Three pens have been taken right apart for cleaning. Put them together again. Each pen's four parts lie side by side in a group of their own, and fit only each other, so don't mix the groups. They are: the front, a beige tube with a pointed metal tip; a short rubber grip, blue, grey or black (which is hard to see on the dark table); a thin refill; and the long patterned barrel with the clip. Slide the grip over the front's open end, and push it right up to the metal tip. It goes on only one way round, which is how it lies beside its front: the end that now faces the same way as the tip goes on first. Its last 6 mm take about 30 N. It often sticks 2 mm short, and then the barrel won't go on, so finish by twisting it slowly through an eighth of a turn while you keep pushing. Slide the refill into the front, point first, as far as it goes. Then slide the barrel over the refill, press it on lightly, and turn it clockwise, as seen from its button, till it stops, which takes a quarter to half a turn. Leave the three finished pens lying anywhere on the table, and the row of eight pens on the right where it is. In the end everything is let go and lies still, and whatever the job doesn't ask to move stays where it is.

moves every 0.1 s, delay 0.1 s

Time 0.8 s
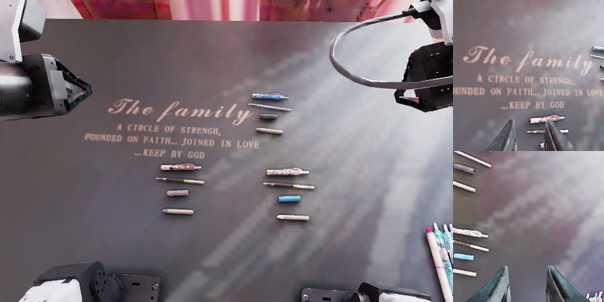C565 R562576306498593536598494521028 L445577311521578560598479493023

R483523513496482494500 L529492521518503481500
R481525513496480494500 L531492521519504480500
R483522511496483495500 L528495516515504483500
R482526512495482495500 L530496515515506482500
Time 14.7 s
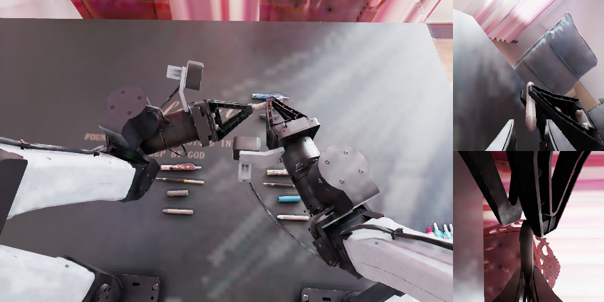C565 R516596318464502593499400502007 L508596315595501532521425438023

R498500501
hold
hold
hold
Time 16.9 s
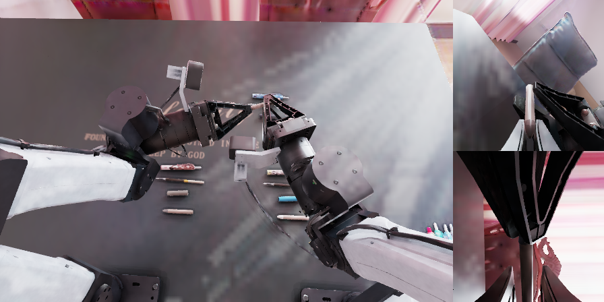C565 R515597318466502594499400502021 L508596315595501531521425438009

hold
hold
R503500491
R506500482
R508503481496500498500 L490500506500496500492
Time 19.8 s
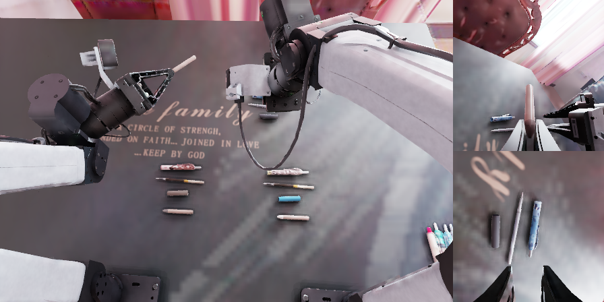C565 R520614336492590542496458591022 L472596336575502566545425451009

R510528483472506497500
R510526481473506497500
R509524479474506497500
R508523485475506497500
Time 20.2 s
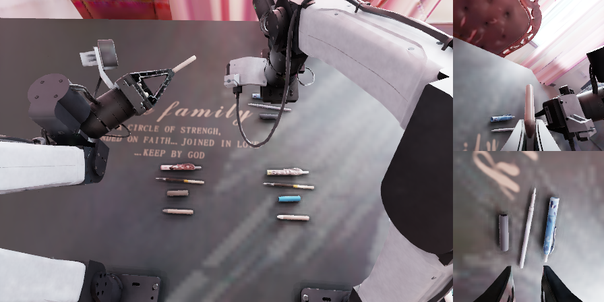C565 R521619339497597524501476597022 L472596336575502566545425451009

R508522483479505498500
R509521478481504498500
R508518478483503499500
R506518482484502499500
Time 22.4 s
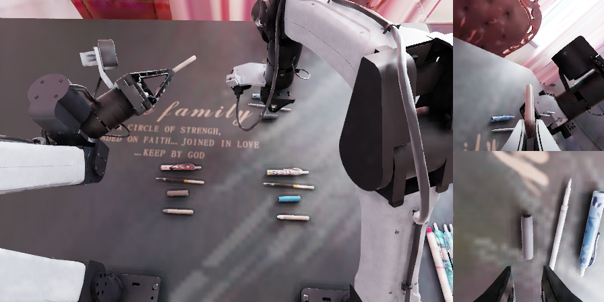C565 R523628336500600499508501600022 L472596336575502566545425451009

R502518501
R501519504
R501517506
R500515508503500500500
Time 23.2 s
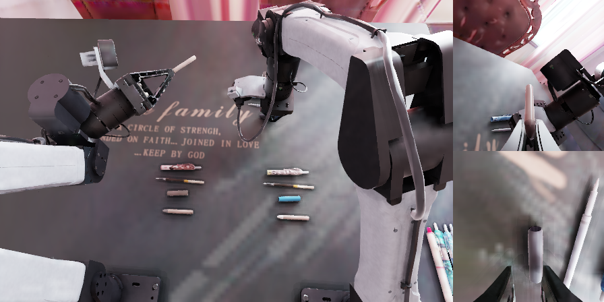C565 R524636335501600497508503600022 L472596336575502566545425451009

R500511505
R500512505
R500509505
R500506505
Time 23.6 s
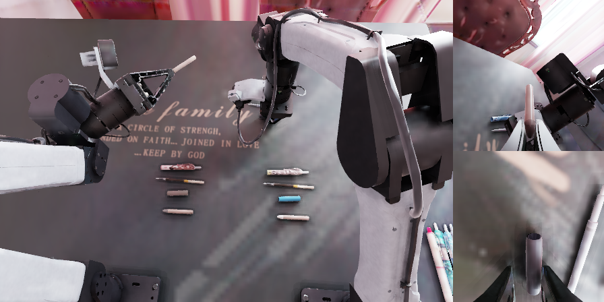C565 R524639335501600498508502600022 L472596336575502566545425451009

R500503504
R500503504
R500503504
R500503504
R500503504
R500503503
R500503503
R500503503
R500503503
R500503503
R500503503
R500503503
R500503503
R500503503
R500503503
R500503503501499499495
R500503503501500499495
R500503502501500499493
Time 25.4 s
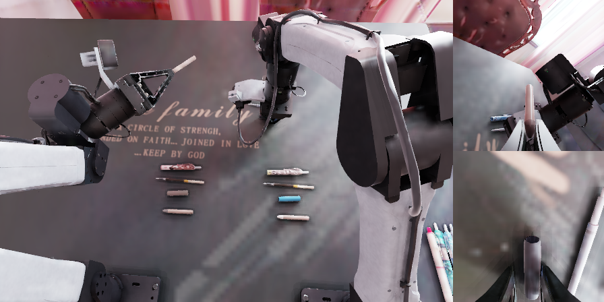C565 R524639336500600498508502600019 L472596336575502566545425451009

R500502500500500499493
R500502500500500499493
R500502498499500499495
R501502497498500500495
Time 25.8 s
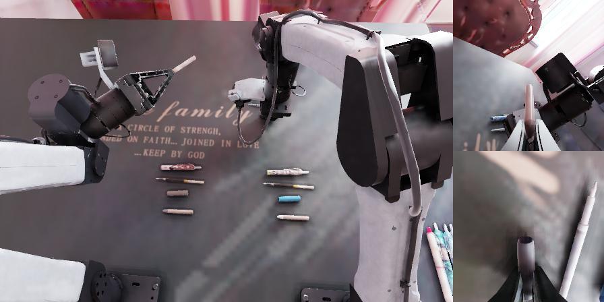C565 R524639337500600500508500600010 L472596336575502566545425451009

R501502497498500500495
R501502497498500500495
R500495497498500500507
R500488497
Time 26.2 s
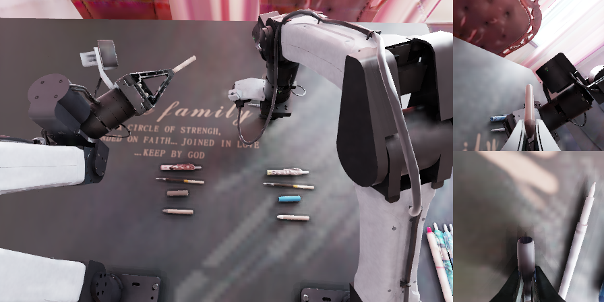C565 R524639337500600500508500600009 L472596336575502566545425451009

R500480497502499501500
R501472497505498502500
R503463496512497505500
R504454495519496507500
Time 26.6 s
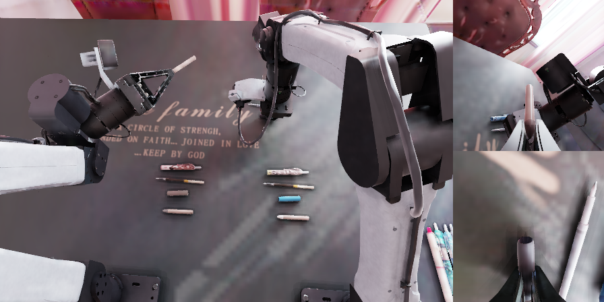C565 R524639336500600501507499600009 L472596336575502566545425451009

R505446500526495509500
R502441509532494511500
R500444513534494512500
R499449513533493511500
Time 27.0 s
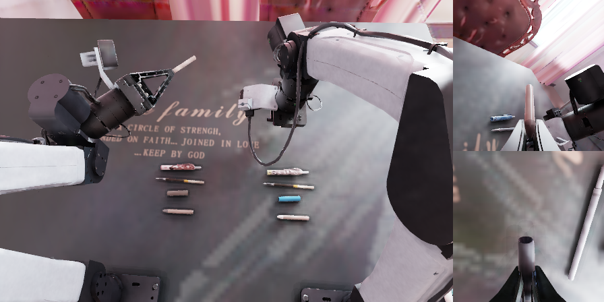C565 R528632330495599516504484599009 L472596336575502566545425451009

R499451513533493510500
R499450513534493510500
R499449513535493509500 L508500494500503500492
R499447513536493509500 L517500488500507500492
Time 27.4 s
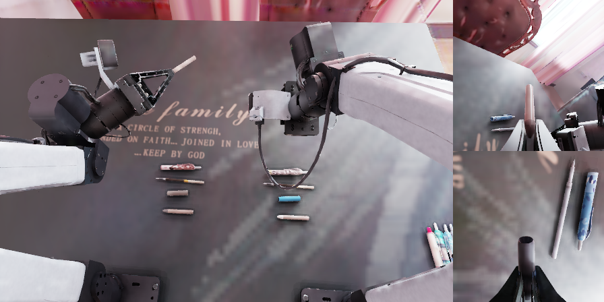C565 R530626328486591539501461592009 L472596336575502566545425451009

R498449514534493508500 L529500481500511500492
R497450514533494507500 L538497475501515500492
R497452514530495506500 L539495474502515500492
R497452512529495506500 L539493473503514500492
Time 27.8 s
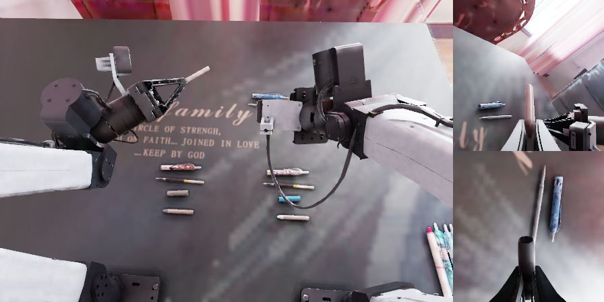C565 R532621327480579558499441581009 L479598331581503558540424449009

R498451511529495506500 L539490473504514499492
R498452510528495505500 L538489475504513499492
R498452508529495505500 L538488476504513499492
R498451508530495505500 L539488476505513499492
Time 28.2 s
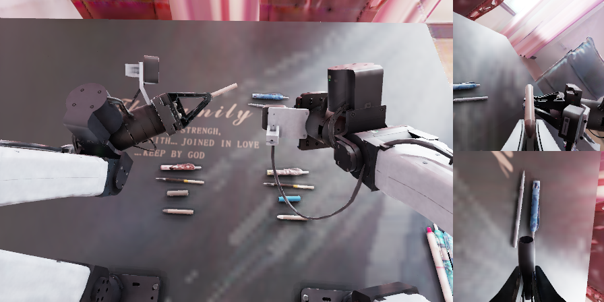C565 R532617326475567570498428569009 L492599323589504546532423445009

R498451507529496504500 L538488478505512499492
R498448507532496504500 L535488483505510499492
R497446506533496504500 L531488490505507499492
R498449506530496504500 L523488497505504499492
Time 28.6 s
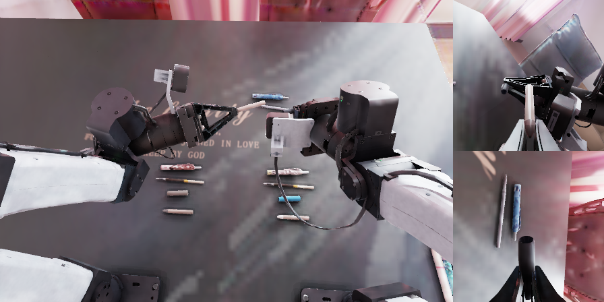C565 R533615325472553580498417555009 L503599315594504533524423441009

R498446506532496503500 L514489503504501499492
R497443505535496503500 L507492505503499499492
R496444501537497503500 L504492506503499499492
R495444501536497503500 L504493505503499499492
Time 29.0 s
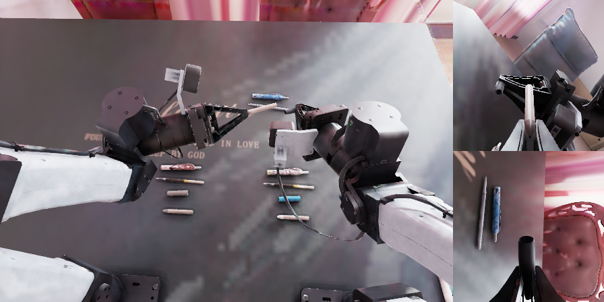C565 R533611324469537587498408538009 L507598314595503530522424439009

R495445502534498502500 L504492504503500499492
R493447503529498502500 L504491504503500499492
R492450501525498502500 L504492503503500499492
R490454500522499502500 L503495502
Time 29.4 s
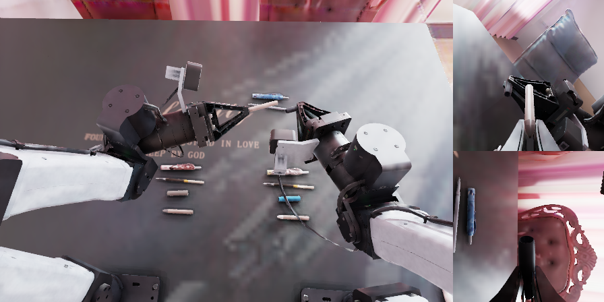C565 R533607323467520592498402520009 L507597315595502530521424438009

R491460499519500502500 L501498501
R494466500516500502500
R499468502513501502500
R501469502512502502500
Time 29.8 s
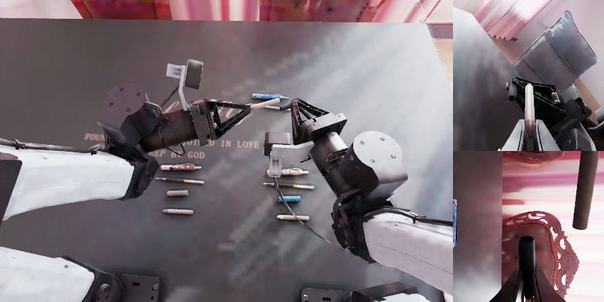C565 R529604322464511593497401511009 L508596315595502530521425438009

R501470502511502502500
R501472502510501502500
R500473502509501502500
R500475501508501502500
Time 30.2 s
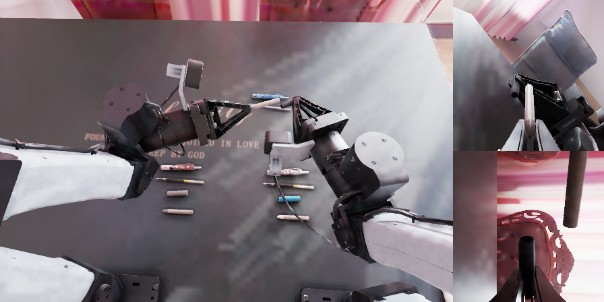C565 R530602323465509593498400508009 L508596315595502530521425438009

R500479501507501502500
R500487502504500501500
R500494503
R500497502
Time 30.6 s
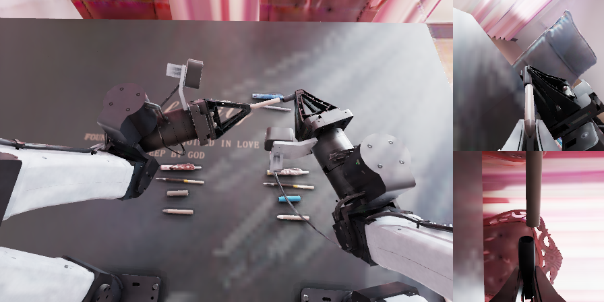C565 R530597323465502594499400502009 L508596315595502530521425437009

hold
hold
R500502500
R500502500
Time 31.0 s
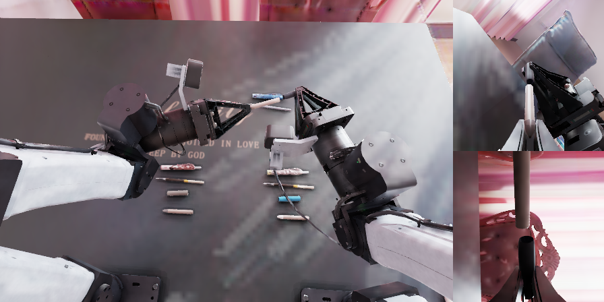C565 R530596323465501594499400501009 L508596315595502530521425437009

R500503500
R500502500
R499502500
hold
hold
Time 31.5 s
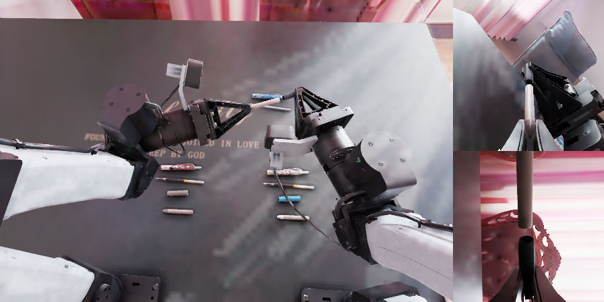C565 R530596323465502594499400502009 L508596315595502530521425437009

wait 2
R498500499500501501500
R495501498
R492501497
R492501496
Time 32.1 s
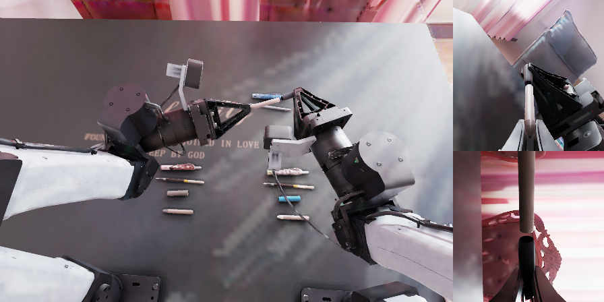C565 R529597323465502594499400502009 L508596315595502530521425437009

R496501497
R499501498
R501501499
R501501498
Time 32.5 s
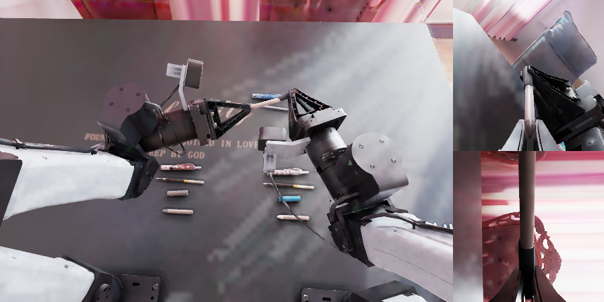C565 R527597322465502594499400502009 L508596315595502530521425437009

hold
R500501498
R500501498
R501501498
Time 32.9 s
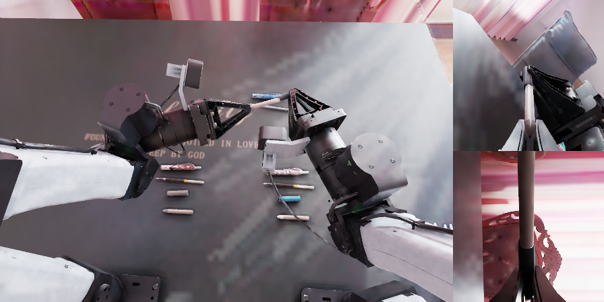C565 R527597322466502594499400502009 L508596315595502530521425437009

hold
hold
hold
hold
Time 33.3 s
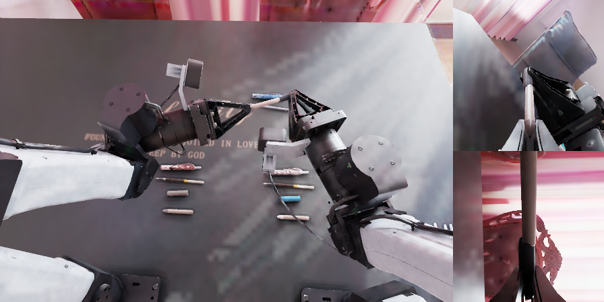C565 R527597322466502594500400502009 L508596315595502530521425437009

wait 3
R498500500
R497500499
R496500499
R495500499
R496500499
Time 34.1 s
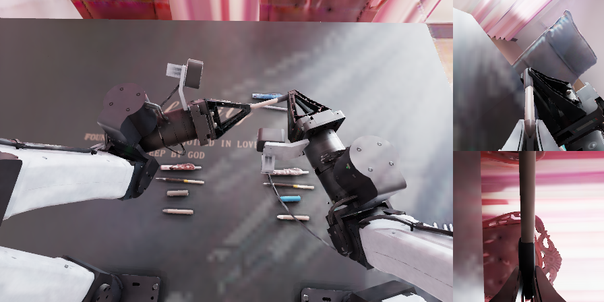C565 R526597322466502594500400502009 L508596315595502530521425437009

R496500499
R496500499
R496501499
R496501499
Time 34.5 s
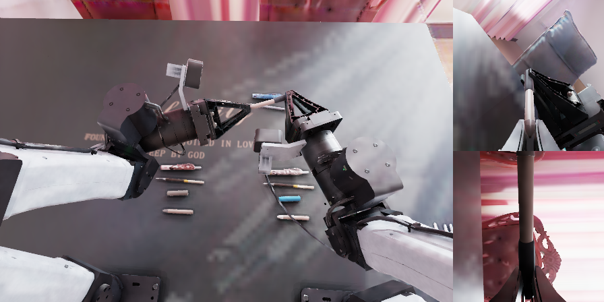C565 R525596321466502594500400502009 L508596315595502530521425437009

R496501499
R496501499
R497501499
R497501499
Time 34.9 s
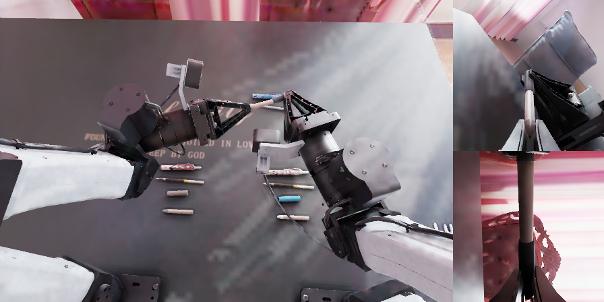C565 R525596321467502594500400502009 L508596315595502530521425437009

R497501499
R497501499
R497501499
R498501500
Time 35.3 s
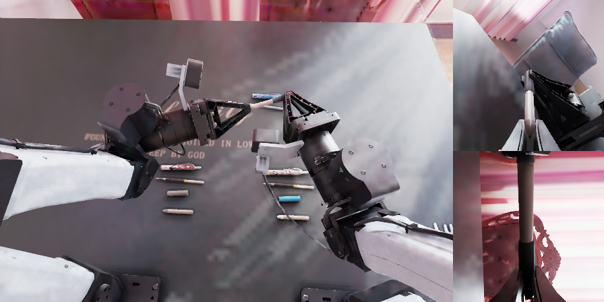C565 R525596321467502594500400502009 L508596315595502530521425437009

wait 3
R497501499
R495501499
R494501498
R492501498
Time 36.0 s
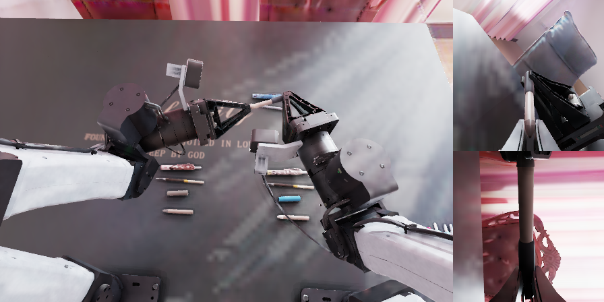C565 R524596321467502595500400502009 L508596315595502530521425437009

R490501497499500500500
R488501496
R487501496499501500500
R488500496
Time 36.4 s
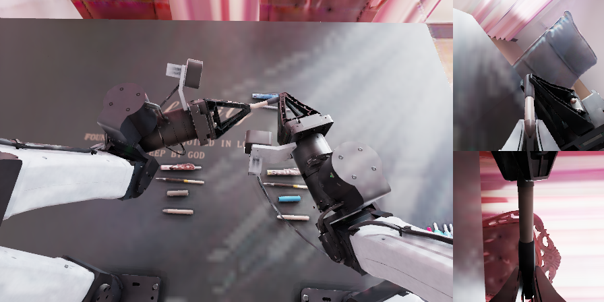C565 R522596320469502595500400502009 L508596315595502530521425437009

R491500498
R493500499500501499500
R492500499
R494500500
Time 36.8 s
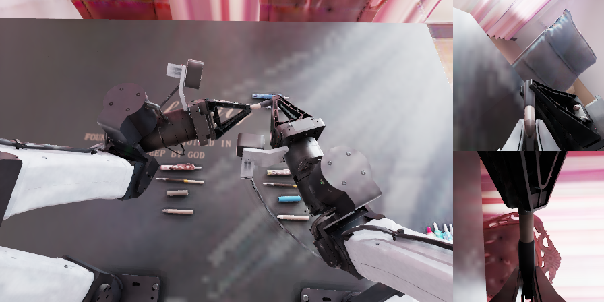C565 R519596319469502595500400502009 L508596315596502530521425437009

R494500501
R494500501
R495500501
R497500502
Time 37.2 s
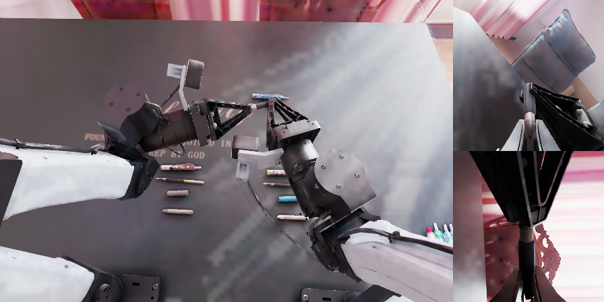C565 R517596318470502595500400502009 L508596314596502529520425437009

R498500503
R498500503
R498500503
R498500503
R498500502
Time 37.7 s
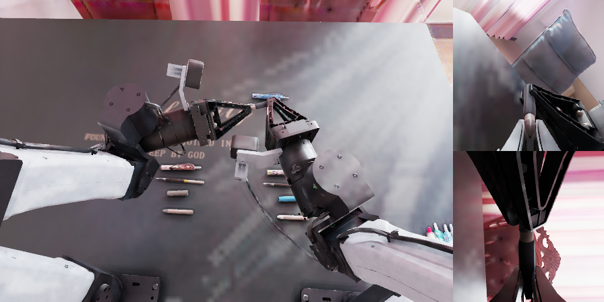C565 R517596318470502595500400502009 L508596315595502530521425437009

hold
hold
hold
hold
R499500500500500500522
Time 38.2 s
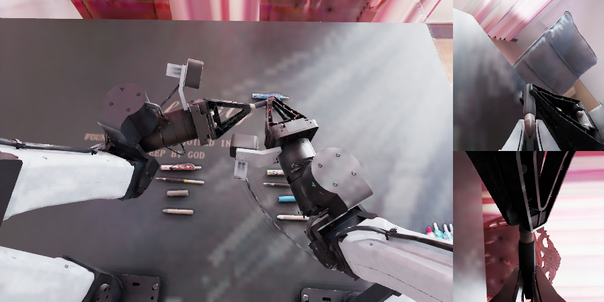C565 R517596318470502595500400502009 L508596315595502530521425437009

R499500500500500500522
R501500500500501500514 L501500498
R504500501 L501500498
R504500501 L501500498
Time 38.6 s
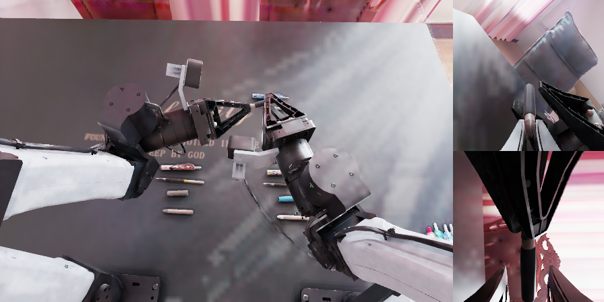C565 R516597318469502595499400502030 L508596315595502531522425437009

R504500501
R502498495500497500500 L499499493503502501492
R500496489500493500500 L497497488505503502492
R496493478500485500500 L494494478510505503492
R493494469499480500500 L492492468514508504492
R490500464498475499500 L490492462516509505492
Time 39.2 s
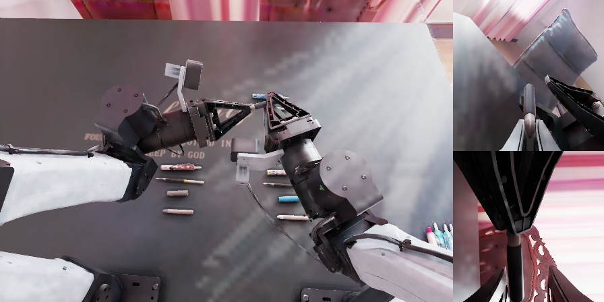C565 R516593315463499593501400499030 L508594313596501529521429432009

R486504462496472498500 L489494463516509505492
R485507461495471497500 L489497463515509506492
R483508459495470497500 L490499463515509506492
R482510457494469497500 L490499462515510505492
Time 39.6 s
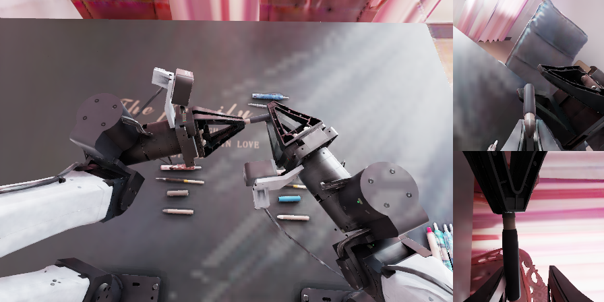C565 R514587306443496582502400496030 L505589303598499522518445419009

R482512456494469497500 L489501462514509505492
R483512456493469497500 L489502463514509505492
R483511455493469497500 L489501463514509505492
R484510455493469497500 L490502463514510504492
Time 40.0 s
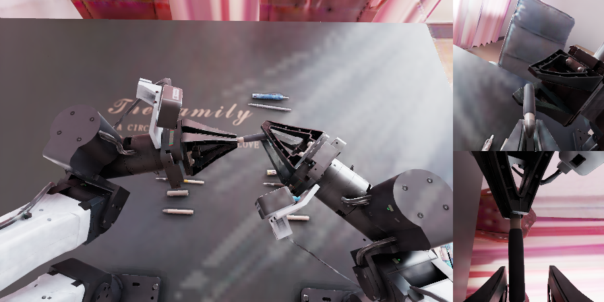C565 R511585295423496564501400496030 L502585293599499514512462408009

R485506455494469497500 L490504463513510504492
R486501455495470498500 L490506463512510504492
R488497458497471499500 L490506465512509504492
R491498467497478499500 L492508473507507503492
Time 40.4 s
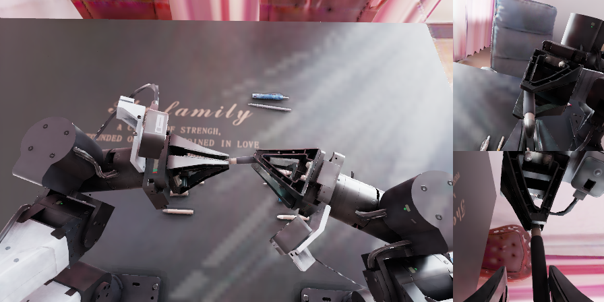C565 R508584284409499541501400498030 L499582283600499505505481402009

R493499472497481499500 L493511477504506503492
R494499475497483499500 L494511480502506503492
R495498477497485499500 L494509480503505503492
R497498480498487499500 L495508482502505502492
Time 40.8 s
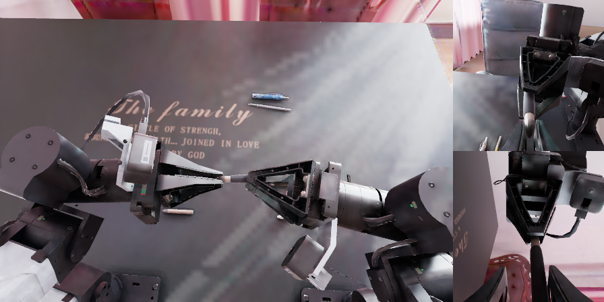C565 R506583277403499525500400498030 L497581277600499501501491400009

R498499484498490500500 L496509486501504502492
R498500486498491500500 L496509488499503502492
R498500488498492500500 L496508489499503502492
R498499488498492500500 L496507489499503501492
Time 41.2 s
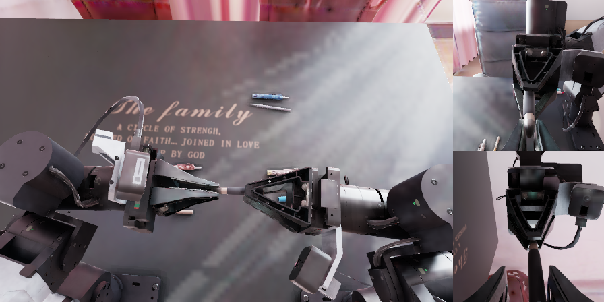C565 R505582272401500514500400498030 L496580273600500497497498400009

R498498488498492500500 L496506488500503501492
R499498491498494500500 L497506490
R499499493498496500500 L498508493
R500500496497497500500 L498509495497501501492
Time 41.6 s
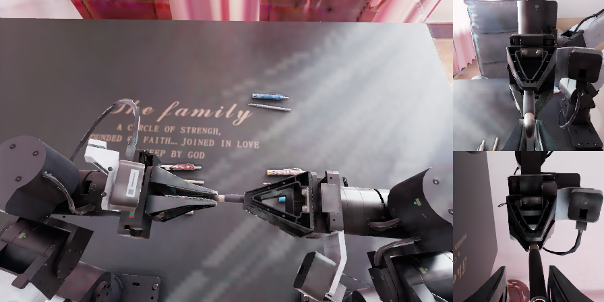C565 R504582269400500508500400498031 L496579270600500495495503400009

R500500497497498500500 L499509497496501502492
R500500497497499500500 L499509497496501502492
L499509497496501501492
L499506497497501501492
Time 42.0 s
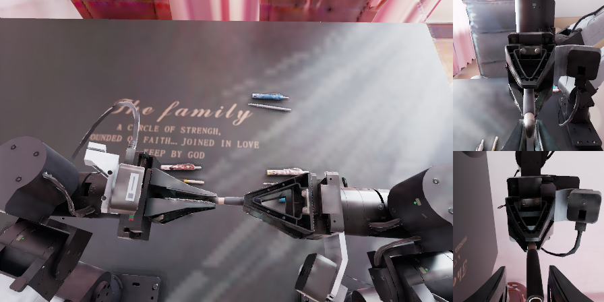C565 R504581269400499507500400498031 L495580270600501495495503400009

L499504498
L499501499
hold
hold
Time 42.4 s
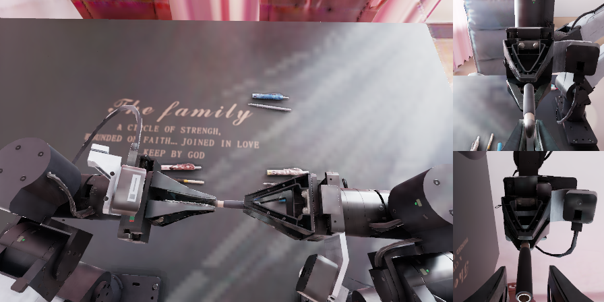C565 R504581268400500507500400500031 L495581269600501494494500400009

hold
hold
R500500500501500500494
R500500500501500500494
